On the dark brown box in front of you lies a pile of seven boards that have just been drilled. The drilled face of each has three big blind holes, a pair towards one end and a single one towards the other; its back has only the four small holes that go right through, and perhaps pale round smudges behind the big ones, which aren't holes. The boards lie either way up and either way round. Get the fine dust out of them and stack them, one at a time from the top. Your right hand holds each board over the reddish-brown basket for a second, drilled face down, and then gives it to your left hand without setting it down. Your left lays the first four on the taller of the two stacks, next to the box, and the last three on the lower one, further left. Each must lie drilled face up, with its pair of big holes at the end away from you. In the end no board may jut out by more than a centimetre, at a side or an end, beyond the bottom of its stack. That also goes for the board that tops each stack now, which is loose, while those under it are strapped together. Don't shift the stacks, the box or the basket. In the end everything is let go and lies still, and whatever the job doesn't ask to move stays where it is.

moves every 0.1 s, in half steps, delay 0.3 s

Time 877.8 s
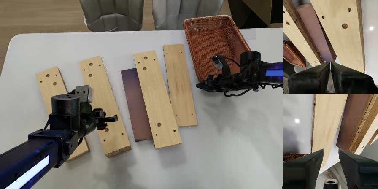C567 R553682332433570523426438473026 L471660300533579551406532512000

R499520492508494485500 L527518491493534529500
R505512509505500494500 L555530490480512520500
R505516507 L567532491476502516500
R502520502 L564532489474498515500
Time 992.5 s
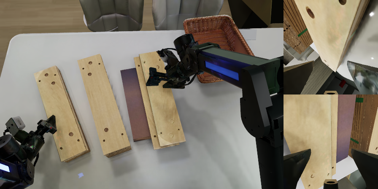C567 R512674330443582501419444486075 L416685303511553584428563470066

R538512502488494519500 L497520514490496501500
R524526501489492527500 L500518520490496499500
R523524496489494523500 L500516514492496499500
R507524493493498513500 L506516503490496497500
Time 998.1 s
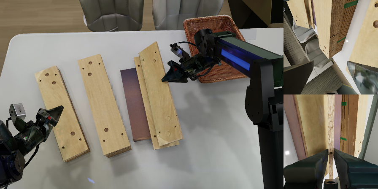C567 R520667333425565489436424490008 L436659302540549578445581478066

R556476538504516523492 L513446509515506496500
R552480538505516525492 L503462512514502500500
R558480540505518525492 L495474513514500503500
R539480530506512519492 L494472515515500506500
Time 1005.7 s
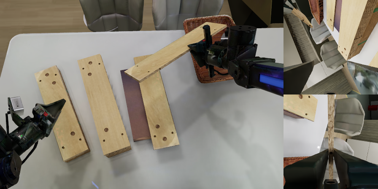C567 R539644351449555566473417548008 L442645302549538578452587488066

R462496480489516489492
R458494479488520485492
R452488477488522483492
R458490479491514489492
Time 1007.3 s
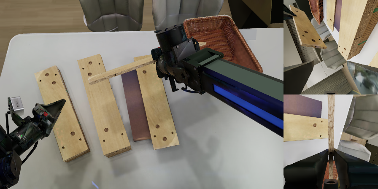C567 R511639337476577559473436572008 L442645302549538578452587488066

R512504505503506492492
R512504505503506492492
R510504505503504494492
R510504505503504494492
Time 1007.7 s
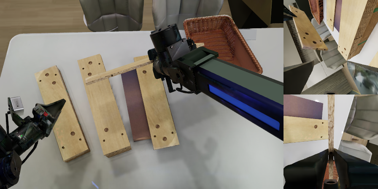C567 R510639336477578559473437573008 L442645302549538578452587488066

R508502503500504496492
R506502503
hold
hold
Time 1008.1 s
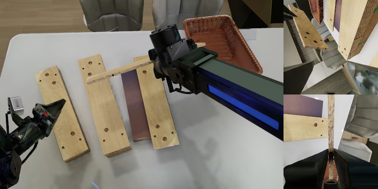C567 R511640336480578559473437573008 L442645302549538578452587488066

hold
hold
R496476481501492506492 L500500500500500500468
R492452465502486514492 L500500500500500500468
R486438458504482521492 L500500500500500500480
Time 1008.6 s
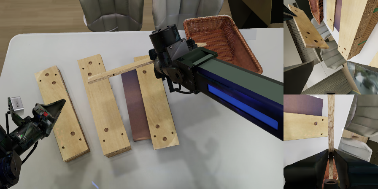C567 R511640336481578560473437573008 L442645302549538578452587488066

R484432460504480523492
R485436456504478523492
R485440456504478521492
R487462472523448492492
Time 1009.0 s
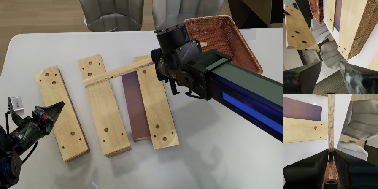C567 R510632331471575559474434571008 L442645302549538578452587488035

R491484489544418467492
R494494497562400450492
R492490497570394449492
R488484497576394450492
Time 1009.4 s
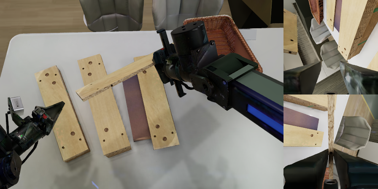C567 R509624325456570556461429559008 L442645302549538578452587488035

R488484497582396452492
R488484497586400453492
R488484497589402455492
R488484497593404458492
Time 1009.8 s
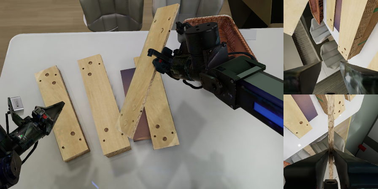C567 R509625325444565552422438494008 L442645302549538578452587488035

R488488497597406460492
R488488495601408461492
R487488493603410463492
R487486491606414465492
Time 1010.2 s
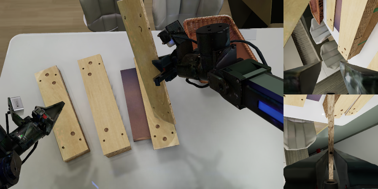C567 R509624325433557548433482428008 L442645302549538578452587488035

R487488491608418467492
R489486489612422472492 L527504509501508488500
R489486489615424474492 L556508518503516476500
R489486487617428474492 L576508524503522470500
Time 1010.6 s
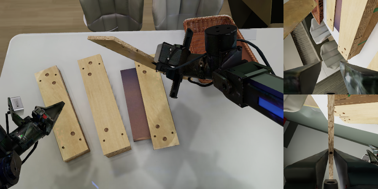C567 R508623326423548542480545413008 L442645302549538578452587488035

R490488485619430477492 L580500527505522468500
R486516476581446497492 L570498524505520470500
R485546470542460517492 L564498521505518472500
R486550466514472522492 L550498518505514476500
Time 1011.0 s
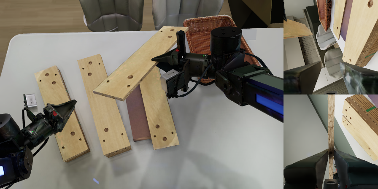C567 R507623326414537537522590462008 L452647305561530573464593492035

R488548466507474525492 L550498518503514476500
R485546468509474527492 L554500518503514476500
R490546467505476525492 L551500516502514478500
R490548465505476525492 L551500514502514478500
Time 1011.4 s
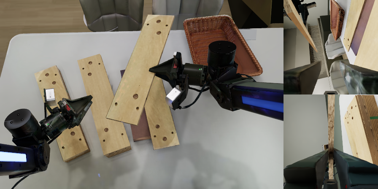C567 R505633323406522526521598493008 L464649309573516566481598496035

R490550465507474527492 L553500516503516476500
R492548467504476523492 L549500513502514478500
R497520474503484512492 L548498519501508488500
R500498484502490504492 L548496525
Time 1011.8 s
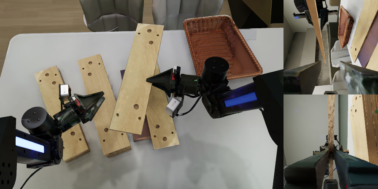C567 R503643320402509518508600497008 L472650312580506560493600498035

R499496490500494502492 L541498529
R501500490498494500492 L524504517
R501500488498494500492 L519506514
R502504486496494500492 L518506516
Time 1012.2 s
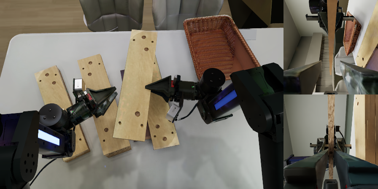C567 R503648317401501511501600500008 L482649315584500555500600500035

R501502490 L520506516
R500500496 L519504512
L517504510
L513504511
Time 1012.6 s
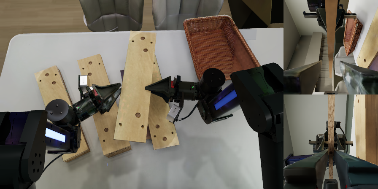C567 R503648316400501509501600499008 L486649318583500556500600500035

L515504512
L515506512
L511506507
L506506503
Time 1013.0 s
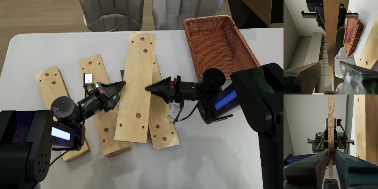C567 R503648316400501509501600499008 L488649320583500555501600499035

L502504502
L502504502
hold
hold
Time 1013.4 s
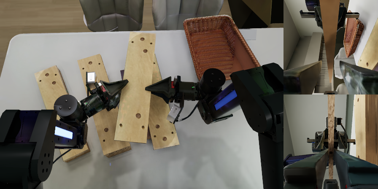C567 R503648316400501509501600499008 L490649321583500555501600499035

hold
hold
hold
hold
L500500500500500500465
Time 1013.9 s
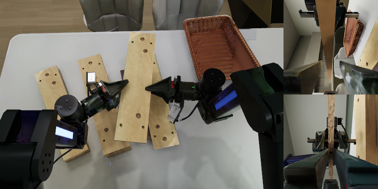C567 R503648316400501509501600499008 L490650321583500556500600499035

L500500500500500500465
L500500500500500500478
L498502500498500500493
L498502500500500500493
L498502500500500500493
